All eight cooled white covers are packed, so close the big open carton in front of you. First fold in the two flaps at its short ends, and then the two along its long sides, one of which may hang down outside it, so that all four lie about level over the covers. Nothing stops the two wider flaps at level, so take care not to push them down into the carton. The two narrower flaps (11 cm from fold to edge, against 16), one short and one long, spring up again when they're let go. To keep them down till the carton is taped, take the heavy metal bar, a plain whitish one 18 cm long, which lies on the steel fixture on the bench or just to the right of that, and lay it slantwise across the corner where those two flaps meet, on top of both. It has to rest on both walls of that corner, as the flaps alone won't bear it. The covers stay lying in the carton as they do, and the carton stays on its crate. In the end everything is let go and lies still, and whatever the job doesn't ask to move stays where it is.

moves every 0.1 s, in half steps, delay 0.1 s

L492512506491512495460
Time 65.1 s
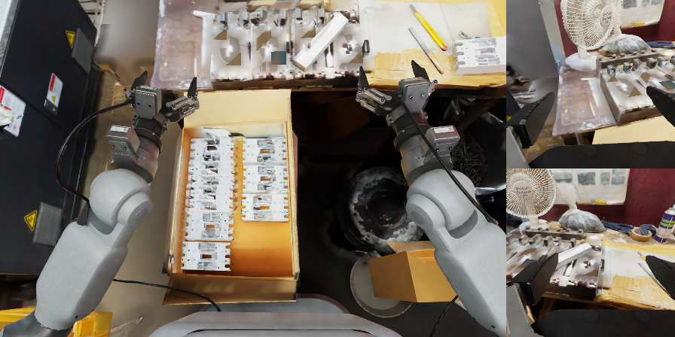C573 R554664353490524597599498511101e611678208 L447670354516529594599500483100e386680212

L483526512484522488460
L461530520482522488460e424416506
L462534517480522489460e421404514
L461534520481524491460
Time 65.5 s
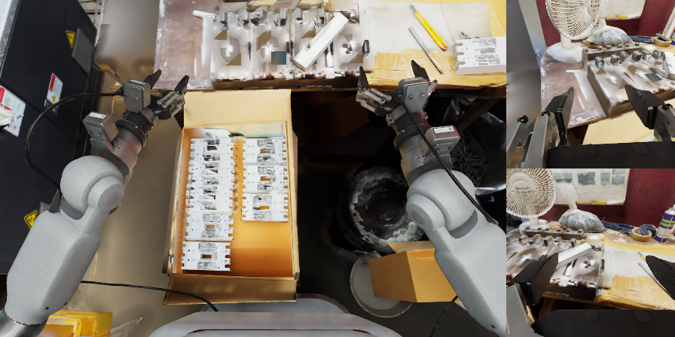C573 R554664353490524597599498511101e611678208 L447675355534537586594488468054e377671213

L463532521480524489460
L460532522480522489467e458428534
L464530523482524488481e462426543
L463538521480524489495
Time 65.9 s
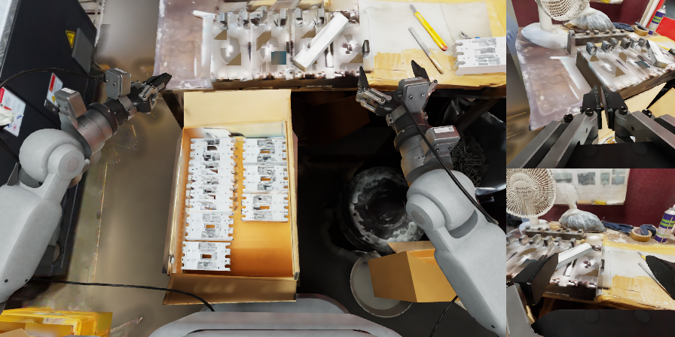C573 R554664353490524597599498511101e611678208 L442680358554544572584475453002e368657219

L463538521477524488500
L467534524478524490500e499478566
L471532524479522492500e502476574
L476536520479520498500
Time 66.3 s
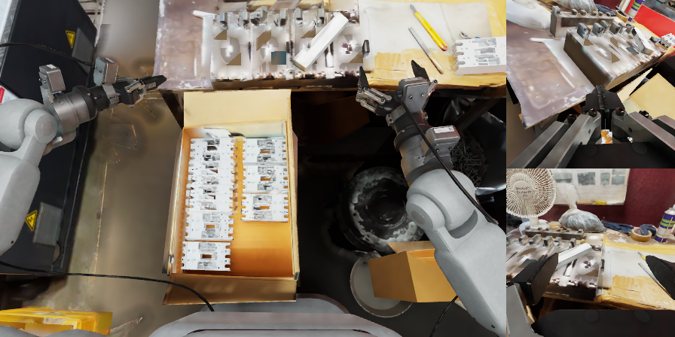C573 R554664353490524597599498511101e611678208 L438687360570548552571460442000e367652230

L486530517482516499500
L493522514486514498500
L494512511493508499500e500472535
L493512510494506501500e499470531
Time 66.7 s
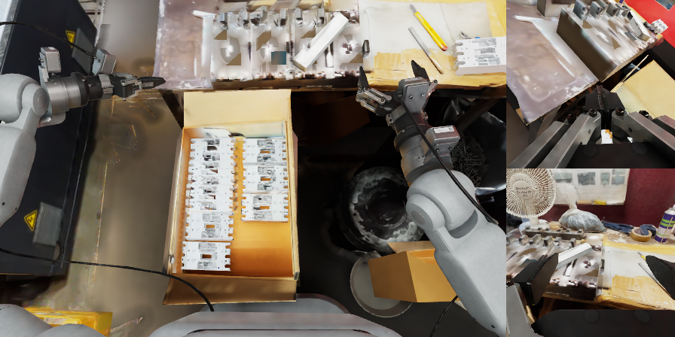C573 R554664353490524597599498511101e611678208 L437693362577552538563452439000e369650242

L495516502490508502500
L496516506489508500500
L499514507491508500500
L496514506492508501500e509478540
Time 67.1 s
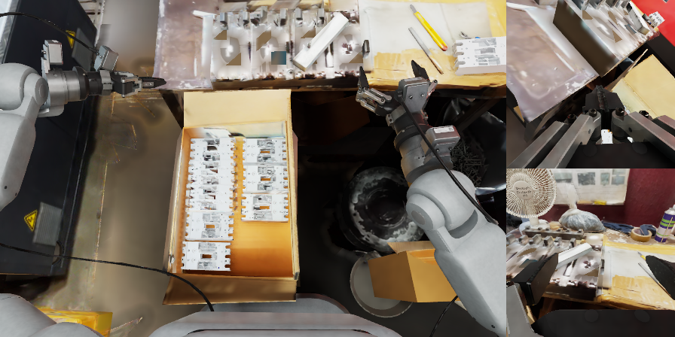C573 R554664353490524597599498511101e611678208 L436695362579554530559448438000e370646248

L496512506494506501500e505474531
L496506506
L497504503
hold
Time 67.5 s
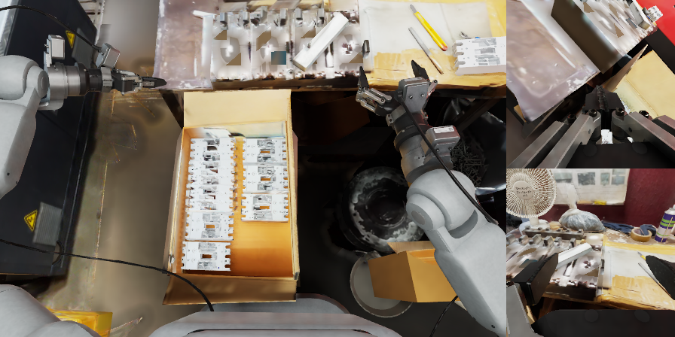C573 R554664353490524597599498511101e611678208 L436697363579556525557446438000e371643253

hold
hold
R500500500500500500460 L526516504
R500500500500500500460 L550534508
R500500500500500500460e527472507 L552534503
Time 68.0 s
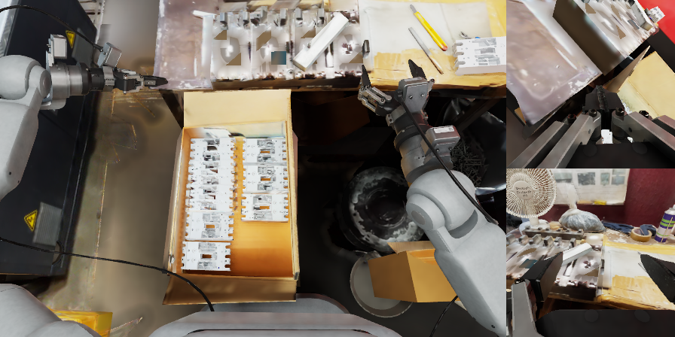C573 R554664353490524597599498511082e612678208 L438699364579556526558447438000e372644254

R500500500500500500460e535464510 L549534502e510502517
R500500500499500498460 L552538508e511500519
R500500500500500500460 L548538500
R500498500501500502468e526470508 L532520468
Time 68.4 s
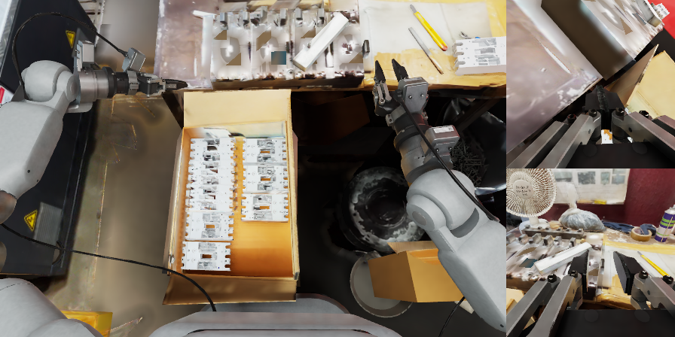C573 R554664353490524597599498511025e615674209 L449706365579555525557446438000e374646256

R500500500500500500481e531462510 L511508440
L504508446e469476459
L510508445501500502500e469472461
L511514432
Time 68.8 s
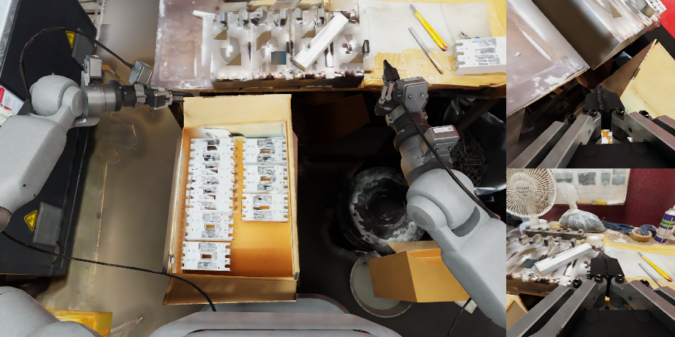C573 R554664353490524597599497511000e618671210 L451708357579555526558447438000e371644251

Re523470507 L509512441498500501500
Re524470509 L511518440498498501500
L510520434
L506518445
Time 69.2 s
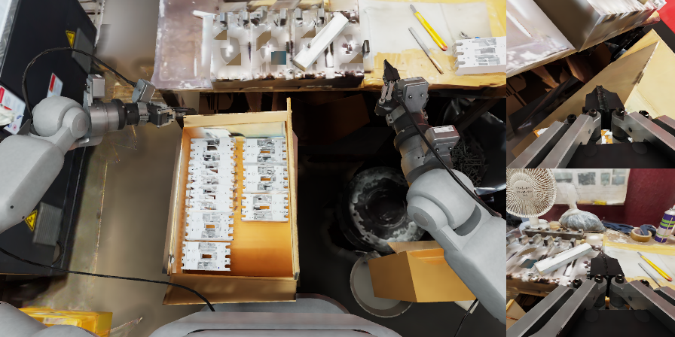C573 R554664353490524597599498511000e620668211 L452710347578556528559448439000e366641243

L509524448e487478475
L510532443500498500500e484476470
Re516478506 L506532449
Re516478506 L511536451498498501500
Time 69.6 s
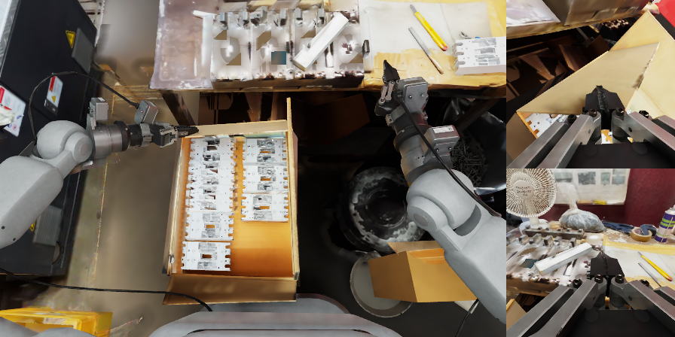C573 R554664353490524597599498511000e621667211 L454714337578556529560448439000e363637237

L511546451
L507542453
L506548460497498503500
L506556464
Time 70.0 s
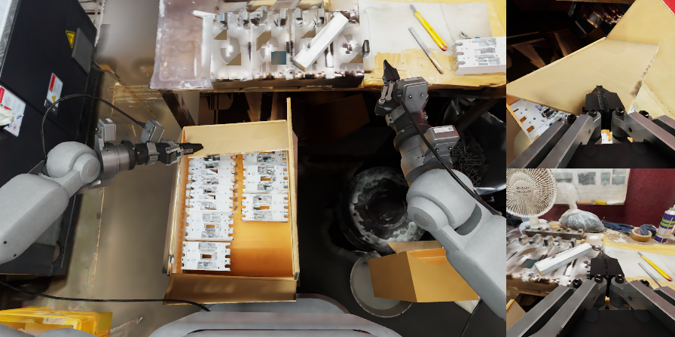C573 R554664353490524597599498511000e622665212 L455721330577556530561448440000e362637234

L508550464
R489514476498488501500 L510550474498498501500
R477530453497474499500e548410455 L510556483
R482534455497478497500e542416461 L509556476
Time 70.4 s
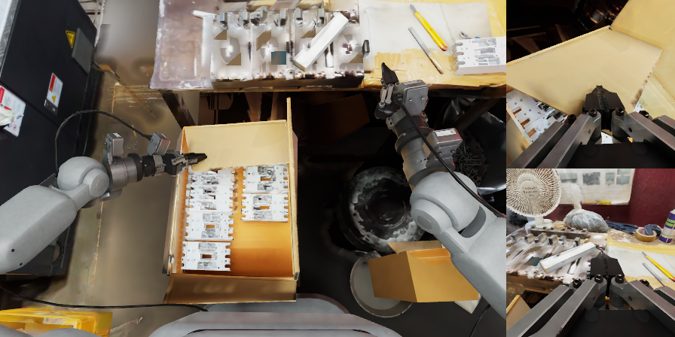C573 R552665350484524596598498517000e625660210 L457730325576556532562449441000e363639233

R484538455495478498500 L503546483498498501500
R475538445495470498500 L500540491
R484536455496476495500 L500534491
R489536461495482498500e512448484 L487498475498498501500
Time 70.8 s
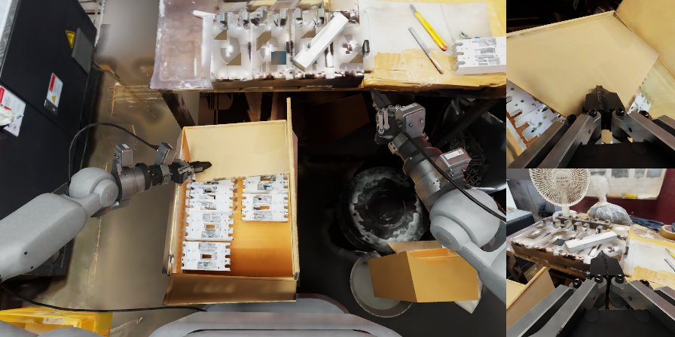C573 R547671340466526591594498535000e632642203 L458738323576556533563449441000e364642233

R484534459495478498500e507460481 L474464461499498498500
R484536455497476497500 L470450452500498496500
R487536456497478497500 L473460444499498494500
R487538456495478498500 L472476433499498494500
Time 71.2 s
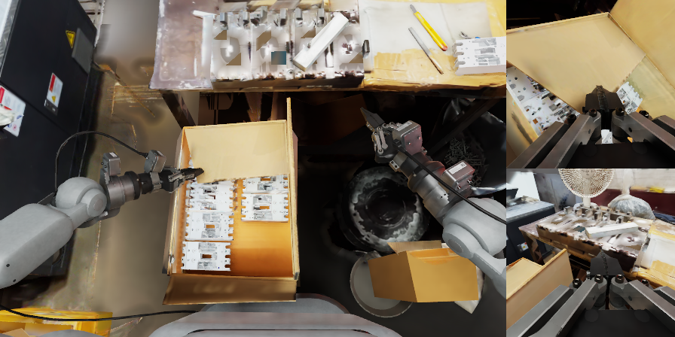C573 R542677331452528583586498550000e634634199 L453732316576555534563448442000e361635228

R485534456497476497500 L470486428
R496522476499486498500 L482496451
R496522476497488499500 L481494454498500496500
R486526465497480499500 L476490443499498494500
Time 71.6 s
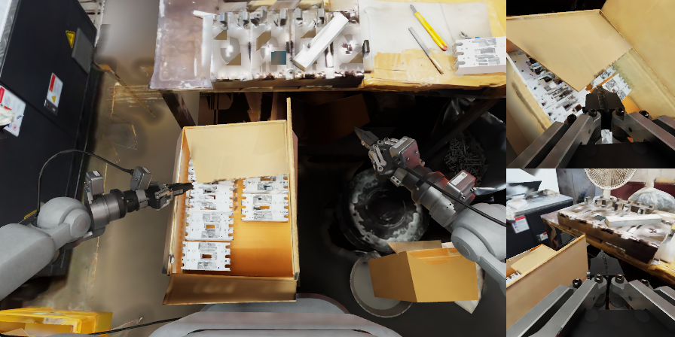C573 R539683324441530575578498562000e634633196 L448729306578552535562446443000e359626221

R483532457497478499500 L463494427496498495500
R493524475497486499500 L481498447
R492524473497486497500 L481496452497498497500
R485528463497480497500 L476490441500498496500
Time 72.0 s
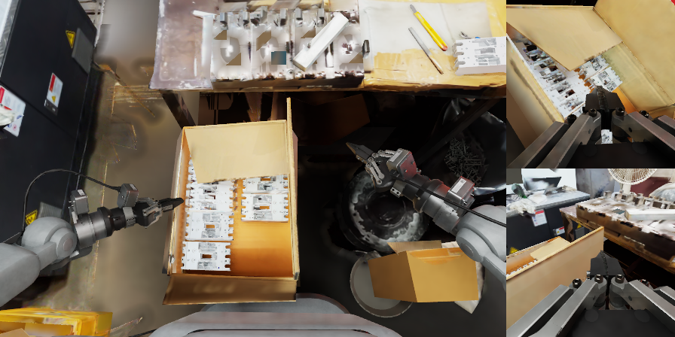C573 R536687317432532566570499572000e634632196 L443727296579550535561444444000e358619217

R483532457497476497500 L465492426498498496500
R492524473497486499500 L479498448
R492524473497488499500 L480496450497498497500
R484526459497482497500 L476490443
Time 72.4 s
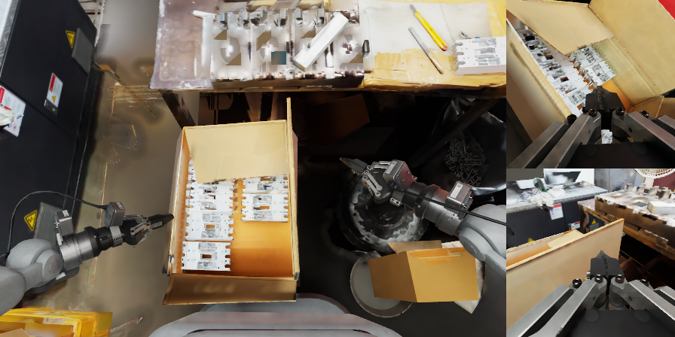C573 R533692310424533556560500580000e635629198 L438725286580548537560443444000e358612214

R481530454498480495500 L465494428497498497500
R490520472498488496500 L478496451
R488520468497488497500 L480498450498498496500
R484522459498486496500 L476492441500498496500
